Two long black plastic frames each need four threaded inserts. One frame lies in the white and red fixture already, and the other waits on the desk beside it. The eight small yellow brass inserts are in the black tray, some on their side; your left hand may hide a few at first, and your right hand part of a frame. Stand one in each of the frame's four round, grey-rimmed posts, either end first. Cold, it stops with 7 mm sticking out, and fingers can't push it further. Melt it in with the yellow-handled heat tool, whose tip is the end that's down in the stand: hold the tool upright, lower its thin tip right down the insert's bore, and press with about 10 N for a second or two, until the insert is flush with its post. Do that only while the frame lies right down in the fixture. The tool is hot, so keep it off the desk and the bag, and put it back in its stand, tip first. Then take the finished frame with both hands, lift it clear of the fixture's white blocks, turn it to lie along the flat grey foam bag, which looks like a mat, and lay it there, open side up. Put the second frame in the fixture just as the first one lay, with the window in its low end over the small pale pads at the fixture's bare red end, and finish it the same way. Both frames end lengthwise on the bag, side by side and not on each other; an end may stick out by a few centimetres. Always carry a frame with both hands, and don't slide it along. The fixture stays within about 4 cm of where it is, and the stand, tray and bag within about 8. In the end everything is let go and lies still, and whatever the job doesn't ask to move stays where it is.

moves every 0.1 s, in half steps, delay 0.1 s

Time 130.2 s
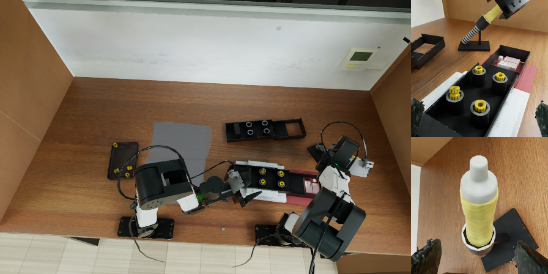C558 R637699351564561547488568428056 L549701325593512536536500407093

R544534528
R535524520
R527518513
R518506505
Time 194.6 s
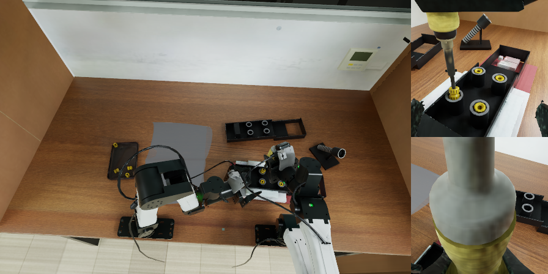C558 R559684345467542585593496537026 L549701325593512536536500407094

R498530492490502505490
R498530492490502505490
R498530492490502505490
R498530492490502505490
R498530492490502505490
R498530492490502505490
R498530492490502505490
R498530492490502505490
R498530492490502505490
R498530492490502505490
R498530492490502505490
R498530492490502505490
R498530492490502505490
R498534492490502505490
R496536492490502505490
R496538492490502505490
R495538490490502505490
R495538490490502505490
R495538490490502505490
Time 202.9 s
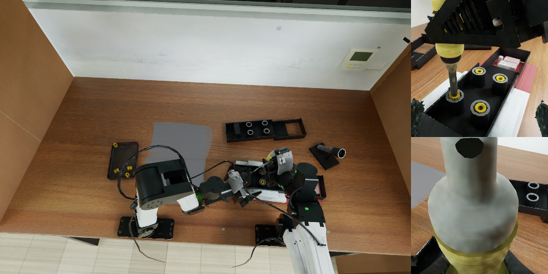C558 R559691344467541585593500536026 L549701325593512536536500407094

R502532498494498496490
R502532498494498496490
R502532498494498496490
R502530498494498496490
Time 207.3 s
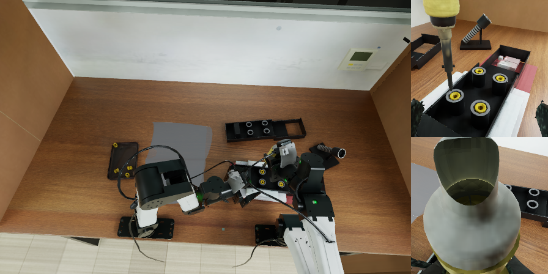C558 R558680344466546582593502537026 L549701325593512536536500407094

R504496504
R504498502
hold
hold
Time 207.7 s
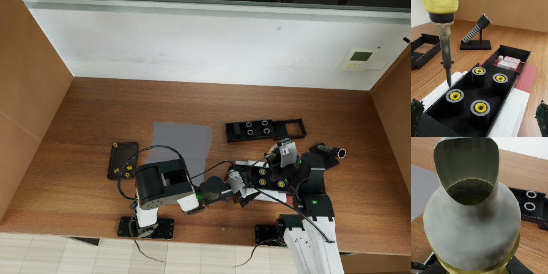C558 R558679344467545583593501537026 L549701325593512536536500407094

hold
hold
R497500474502494500490
R495500448504490498490
R490502430506486498490
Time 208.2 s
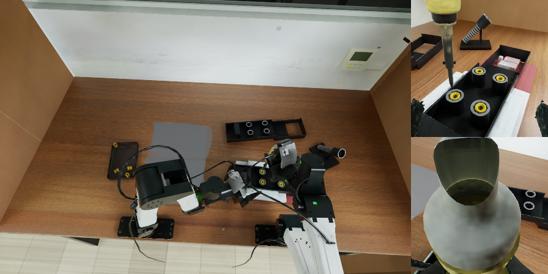C558 R558680342467546583593500537026 L549701325593512536536500407094

R488502433508484498490
R486516455504486498490
R485526475502488500490
R485530487498490502490
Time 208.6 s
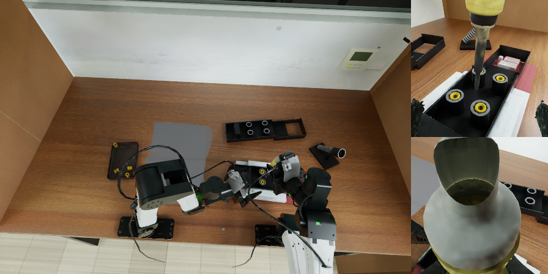C558 R558678333465541584591494540026 L549701325593512536536500407094

R490538493492492502490
R492538494490494505490
R492536494490494505490
R494536494490496505490
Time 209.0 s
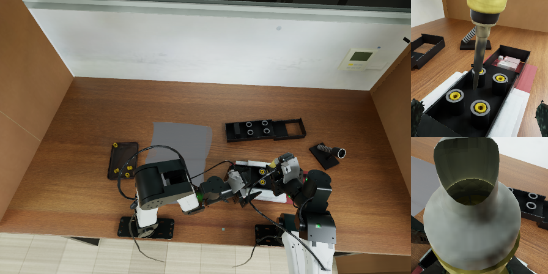C558 R557678332464540584590494542026 L549701325593512536536500407094

R494536494490496505490
R496526496492498502490
R498514498
R498506498
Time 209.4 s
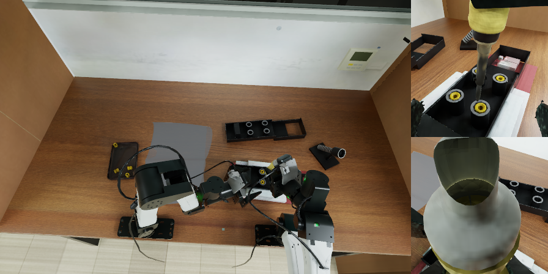C558 R557682332462543582590496543026 L549701325593512536536500407094

R498504498
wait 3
R502506502496502500490
R504512504494502500490
R504518506490502501490
R504520508486502501490
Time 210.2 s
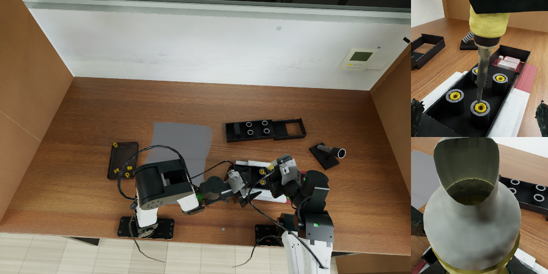C558 R557683332462544581590497544026 L549701325593512536536500407094

R503524510484500501490
R503524510484500501490
R503524510484500501490
R501526512482500503490
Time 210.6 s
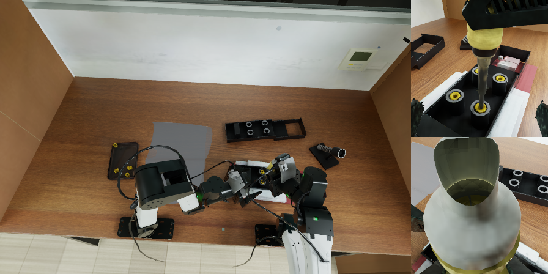C558 R557686333462550578590500544026 L549701325593512536536500407094

R500524508484502503490
R500520506486502503490
R502514502490502503490
R502512502492502502490
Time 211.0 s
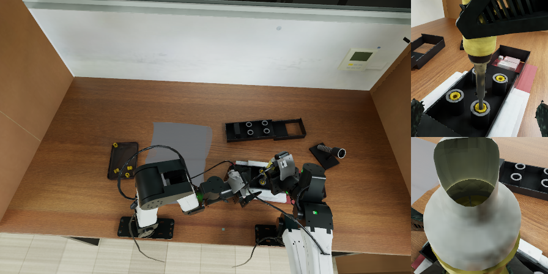C558 R557688334462553576590502544026 L549701325593512536536500407094

R501520490502502500490
R499530480510500499490
R499538482510500499490
R497540490
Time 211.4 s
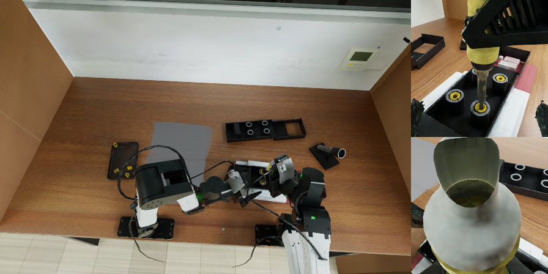C558 R557690333462548579590499544026 L549701325593512536536500407094

R498534496
R500532498492500502490
R502532498490502503490
R500530498490502503490
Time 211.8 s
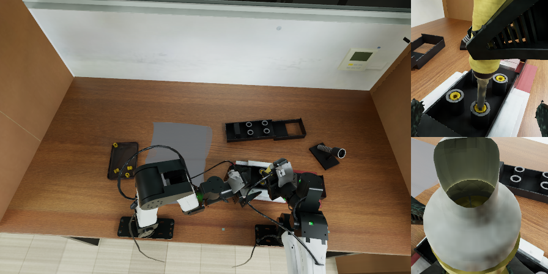C558 R557692332462546580590497544026 L549701325593512536536500407094

R500530498490502503490
R502532498490502503490
R502532498490502503490
R502532498490502503490
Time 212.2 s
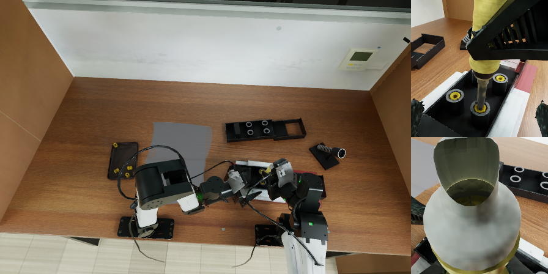C558 R557692332462546580590497544026 L549701325593512536536500407094

R500534498490502503490
R500534498488500503490
R502534500488502501490
R500534498488500501490
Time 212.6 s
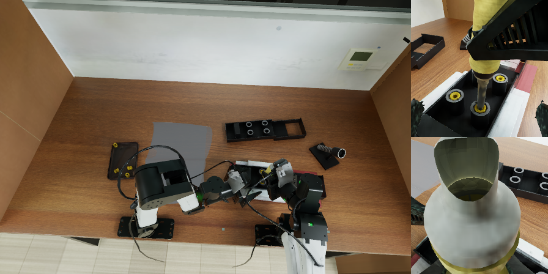C558 R557692332462545581590498543026 L549701325593512536536500407094

R502536498488502501490
R502536500488502501490
R502536500488502501490
R502538498488502501490
R502536498488502501490
R502536498488502501490
R502536498488500501490
R502536498488500501490
R500536498488500501490
R500536498488500501490
R500536498488500501490
R502536498488502501490
R502536498488502501490
R502536498488500501490
R502536498488500501490
R500536498488500501490
R500536498488500501490
R500506504492500500490
R503476512496502500490
R501464512
R501452512
R502442508
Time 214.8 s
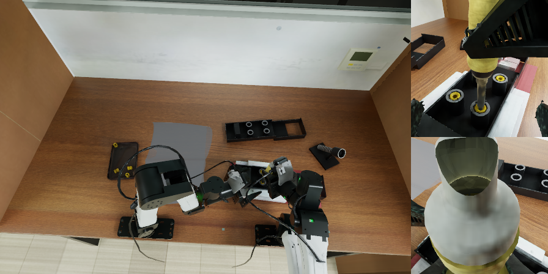C558 R557690333462548579590499544026 L549701325593512536536500407094

R504438508
R504434506506502500490
R502430506508502500490
R502450504502500500490
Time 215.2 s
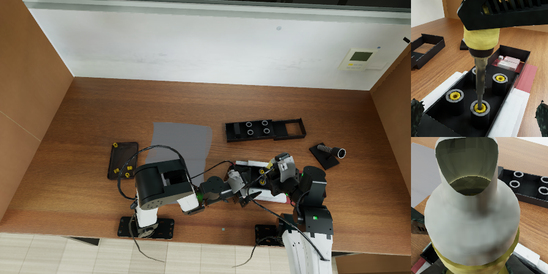C558 R557684334462548579590499544026 L549701325593512536536500407094

R502470502496500500490
R502480502
R500476504
R500470506
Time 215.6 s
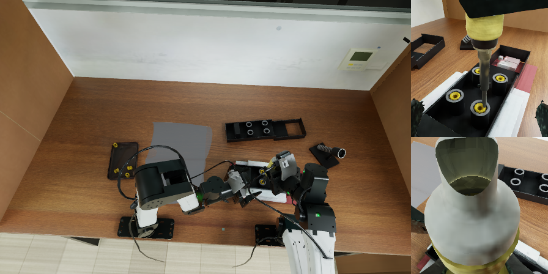C558 R557684333462551577590502544026 L549701325593512536536500407094

R500470506
R500470506
R500470506
R500478504
R500488502
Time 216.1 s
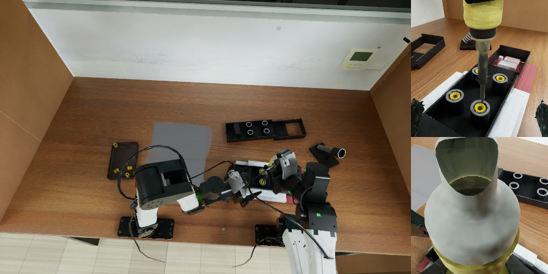C558 R557681334462550578590501544026 L549701325593512536536500407094

R500494502
R500496502
hold
hold
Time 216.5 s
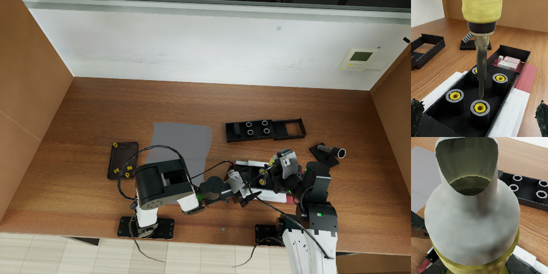C558 R557680334461549578590501544026 L549701325593512536536500407094

hold
R504472502500502500490
R508446502500504502490
R538452506503522512490
R567474511503538520490
R589500511501550528490
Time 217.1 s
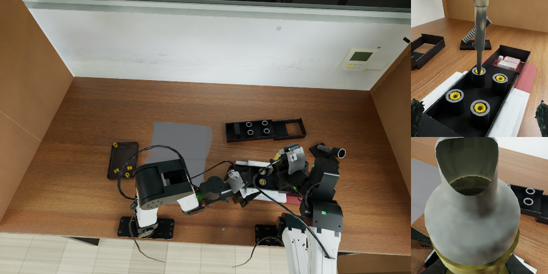C558 R564672336471546584595502531026 L549701325593512536536500407094

R593504511502550534490
R595510511504552540490
R595524511502550544490
R599534509501552550490
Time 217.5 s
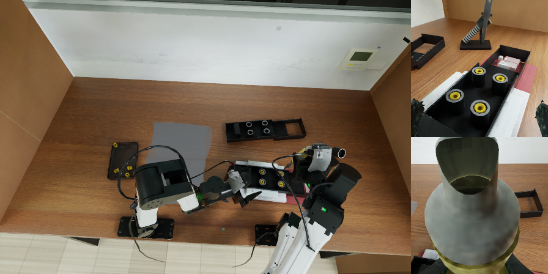C558 R581668338493538592599511503026 L549701325593512536536500407094

R602538507501556552490
R608532502501558552490
R612528500503560552490
R624522495505566550490
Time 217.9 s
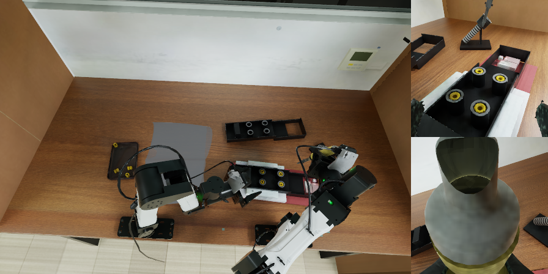C558 R599668340514534593593529476026 L549701325593512536536500407094

R628516491507568548490
R632508487506572546490
R637496483508574544490
R641490477510576540490
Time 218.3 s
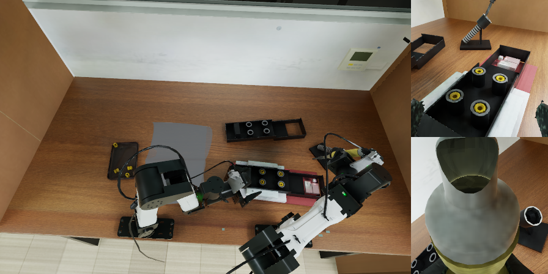C558 R622669340538537585569550447026 L549701325593512536536500407094

R641494471512576539490
R638504465510578540490
R636502461510578538490
R626524455508578540490
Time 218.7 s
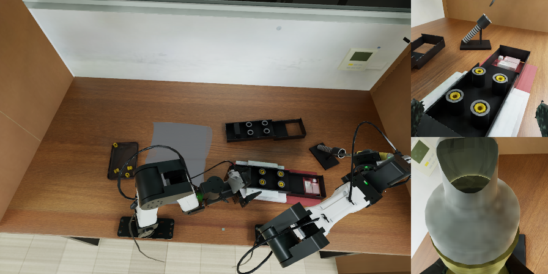C558 R644669338556545569535563430026 L549701325593512536536500407094

R615550448504576542490
R573562470504560532490
R538556494503544520490
R512528499502528508490
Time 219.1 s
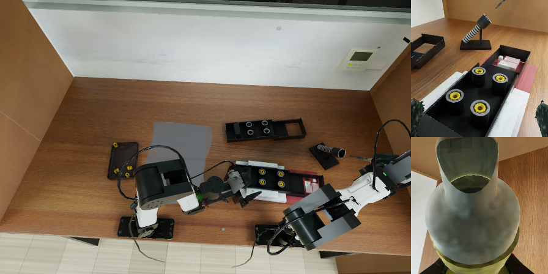C558 R659677334566555552502567426026 L549701325593512536536500407094

R500522498500518506490
R497518490498514504490
R496518492496510504490
R494518494496506504490
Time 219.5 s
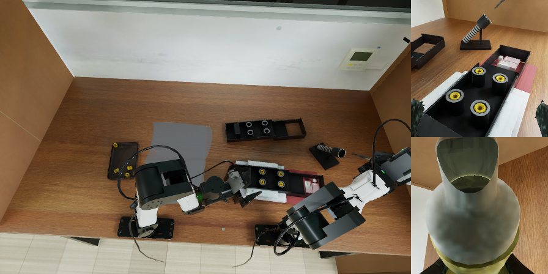C558 R660678335568555549498568427026 L549701325593512536536500407094

R494518496496506504490
R494518494496504504490
R494516494
R494516494
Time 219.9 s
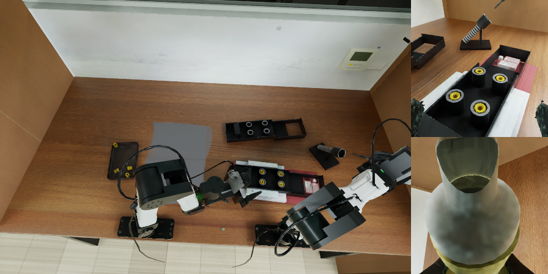C558 R660678335568556547496567426026 L549701325593512536536500407094

R496512496
R496506498
hold
hold
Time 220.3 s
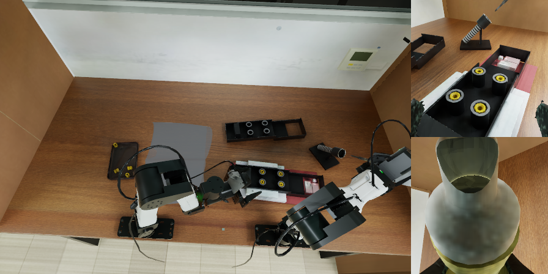C558 R659680334568557546495566425026 L549701325593512536536500407094

hold
hold
R492514508
R487530515500500502490
R485534521
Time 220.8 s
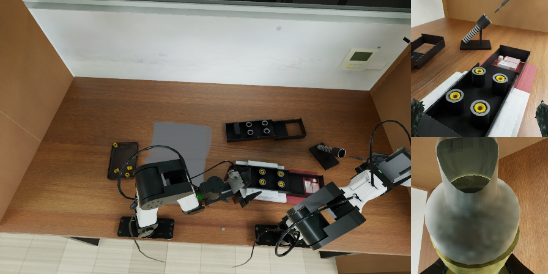C558 R657683335567558547495566425026 L549701325593512536536500407094

R491528522
R493526524
R493530524
R493530522
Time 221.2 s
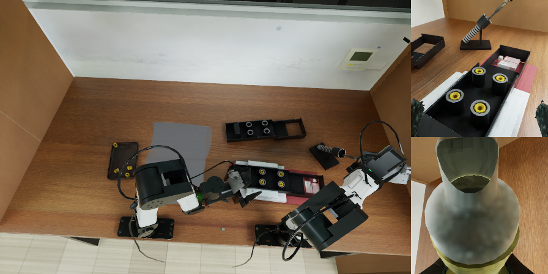C558 R654687340566558548496566425026 L549701325593512536536500407094

R495530522
R495528522
R495530522
R495528522
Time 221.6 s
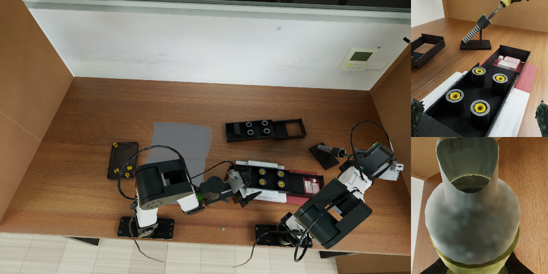C558 R652692344566558548496566425026 L549701325593512536536500407094

R497528520
R495528522
R493532522500506498490
R493536522
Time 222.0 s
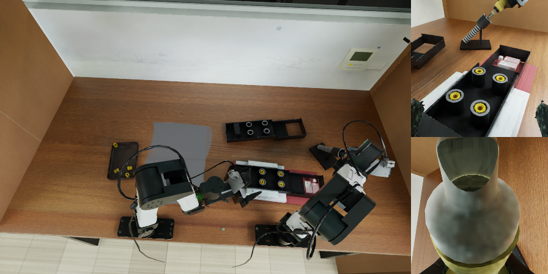C558 R650696349566558548496566425026 L549701325593512536536500407094

R495532522
R497530520
R497528520500506498490
R497526518500506498490
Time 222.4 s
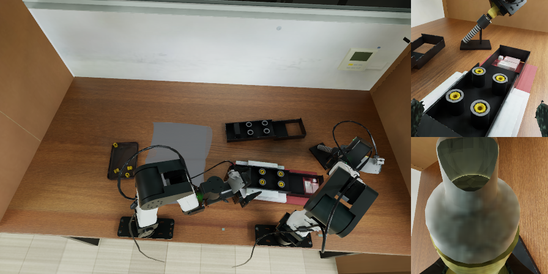C558 R648701353566557548497566425026 L549701325593512536536500407094

R497524518500506498490
R503516510500506498490
R500514506
R504506500
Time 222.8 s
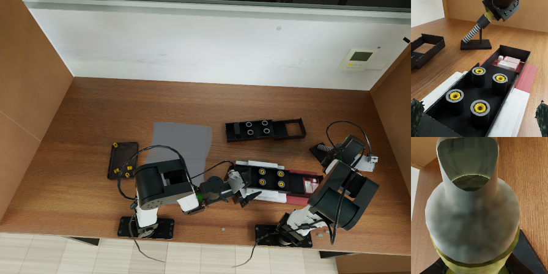C558 R647704356567557547496566425026 L549701325593512536536500407094

R506502498
R506502498
R506502498
R504502498
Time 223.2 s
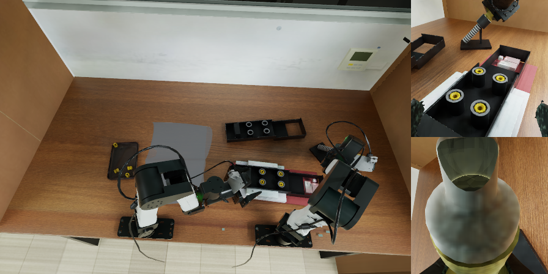C558 R647704357567557547496567426026 L549701325593512536536500407094

R504502498
R504502498
R504502498
R504502496
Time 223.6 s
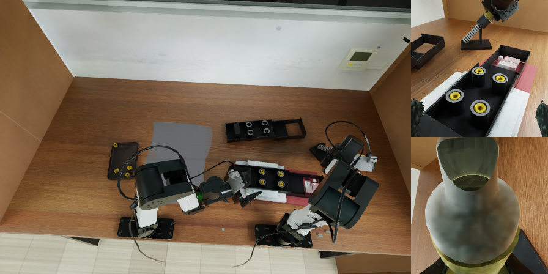C558 R647704357568557547496567426026 L549701325593512536536500407094

R504500496
R504500496
hold
R502500498498502500535 L511478511501510520500
R502500500498500500535 L521456523500520540500
R500500500500500500526 L526418529502530542494
R496500506 L527400527506538538494
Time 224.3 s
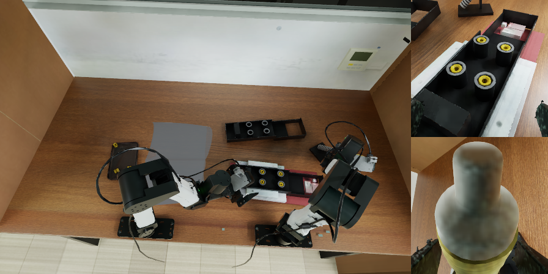C558 R648704356569557545495566425059 L548706327587538531532502405092

R496500506 L517434515503542548493
R496498506 L513454513501544554500
R474482491502496502506 L517456517503546552495
R453464476502496502506 L519466523501546554500
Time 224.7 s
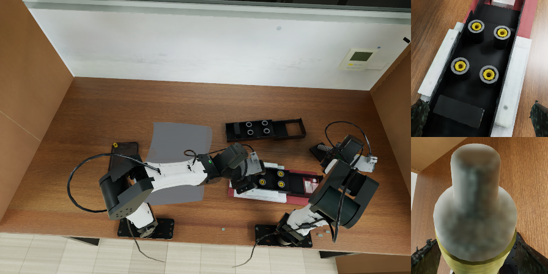C558 R648705355569558544494565424062 L547699330568573510511503401083

R438446463504498500509 L503504520497542558495
R434432463508498496506 L493530518495538556500
R432440458500500498500 L495548528498528536500
R433446453492502498500 L502552544503518516500
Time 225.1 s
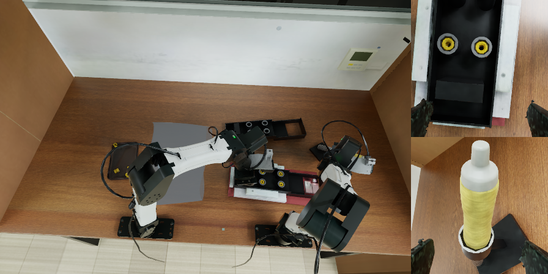C558 R637696349567559545495564423070 L544703331539592493492496400079

R421486440470504504488 L500532538504510504500
R414518428450506509488 L501510524504506500500
R409542417436508509481 L507496516504504498500
R413544412434510507486 L509496512
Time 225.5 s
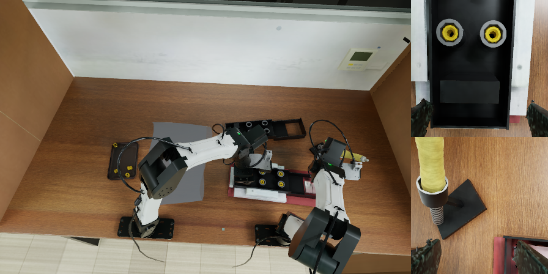C558 R621702337559576528493540409056 L543708334536593492489496401079

R422538420440510503482 L509496512
R430538430448512503488 L509496512
R452536456474514497494 L505498510
R465540476496514494500 L502500508
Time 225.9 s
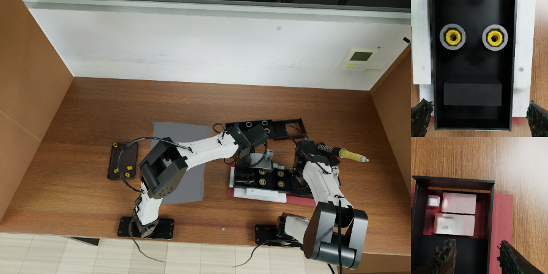C558 R605712322552585495493498400035 L544707335537593493488497401079

R483528485504512492500 L500502504
R495516482502510494500
R504502494504506494500
R504500494502502494500
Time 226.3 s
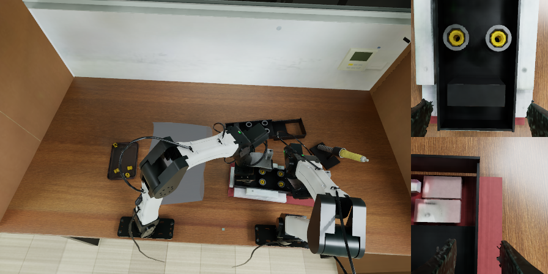C558 R601716320553585491489496401034 L544707335537593493488497401079

R504502494
R504502494
R504500496
hold
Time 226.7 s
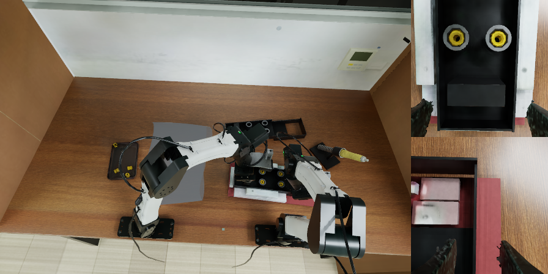C558 R601716319554584490488497401034 L544707335537593493488497401079

hold
hold
hold
hold
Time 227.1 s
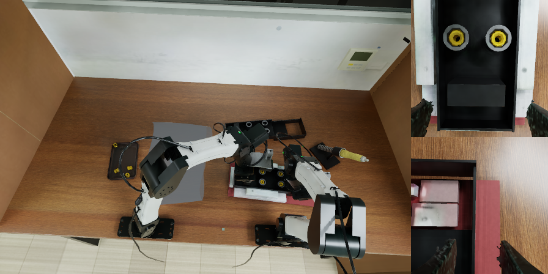C558 R602716319555583491488497401034 L544707335537593493488497401079

hold
hold
R498518502 L498520502
R498538502 L496540504
R498550496 L490558501
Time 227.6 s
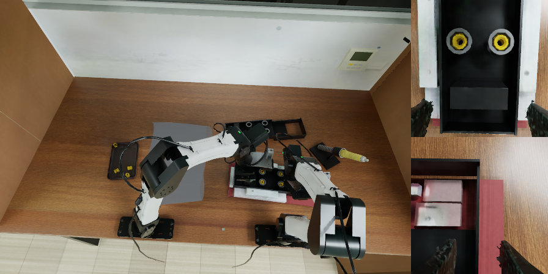C558 R602718320555583494488500401034 L547707337540591495488500401079

R500554492494502502500 L480574491494502508500
R500546494494502502500 L479566487494502508500
R500540494494502502500 L481554487496502506500
R502526492494502502500 L483536487496502506500
